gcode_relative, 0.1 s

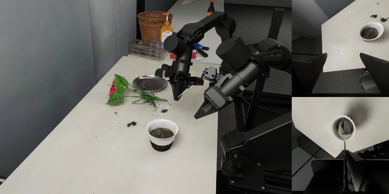R 221 174 210, 4 54 -84, -75 -54 -39, 3. L 126 346 268, 62 25 -75, -19 -88 -44, 86. Camera 135 946 669, 22 -83 -51, -97 -25 0

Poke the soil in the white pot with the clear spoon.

T1 G91 G1 X0.9 Y-2.7 Z0.5 A0.0 B0.0 C0.0 S0.0
